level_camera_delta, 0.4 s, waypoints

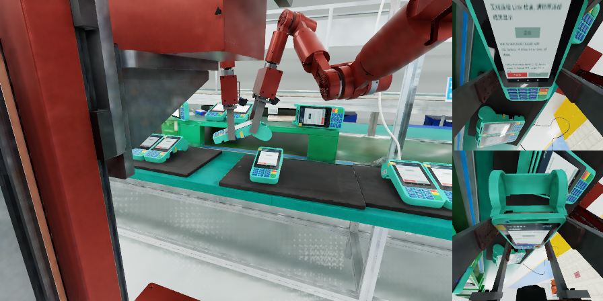R 80 148 718, -26 96 -1, 1 -1 -100, 73. L 16 168 717, 6 100 0, 0 0 -100, 73. Camera 284, 0 30 95, 100 0 0

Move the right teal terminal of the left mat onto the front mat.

R500499500500500500482 L500499500500500499521
